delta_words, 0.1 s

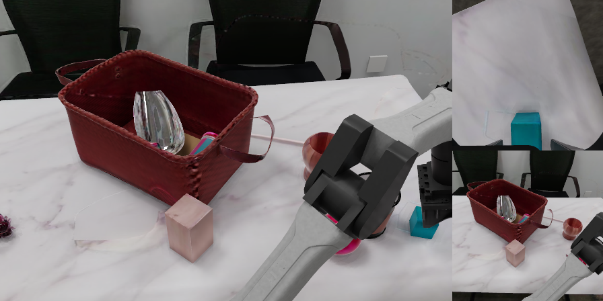R 376 618 506, 32 94 -9, -26 -1 -97, 61. Camera 675, 0 68 74, 100 0 0

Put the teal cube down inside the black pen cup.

R right 5 down 8 near 1 ccw 1 open 2
